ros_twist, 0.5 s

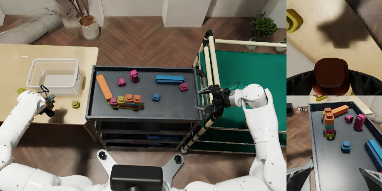R 458 -283 295, 19 77 -61, 98 -21 4, 67. L 459 527 125, 33 15 -93, -75 64 -17, 42. Camera 8 -3 1199, 45 0 -89, 4 -100 3

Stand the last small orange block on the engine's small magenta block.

right_twist: {linear: {x: 0.000, y: 0.000, z: 0.000}, angular: {x: 0.00, y: 0.00, z: 0.00}}
right_gripper: {position: 0.068}
left_twist: {linear: {x: 0.020, y: -0.138, z: 0.053}, angular: {x: -0.34, y: 0.17, z: 0.17}}
left_gripper: {position: 0.000}
